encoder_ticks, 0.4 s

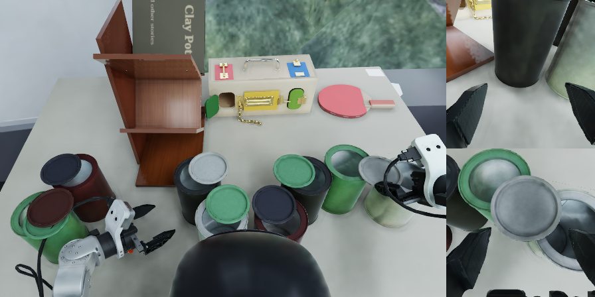R joints -70 -88 52 24 71 47 34, 363 -310 161, 67 23 -71, 32 -95 -1, 80. L joints -16 38 9 8 -26 16 -60, 320 170 74, 61 -75 -26, -75 -65 11, 81. Camera 7 7 674, 65 4 -76, 3 -100 -3
1254,1045,2636,2321,2860,2580,2436,80,1862,2479,2150,2141,1750,2229,1364,81

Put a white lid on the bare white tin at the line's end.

1259,1045,2639,2319,2868,2579,2430,81,1862,2479,2150,2141,1750,2229,1364,81
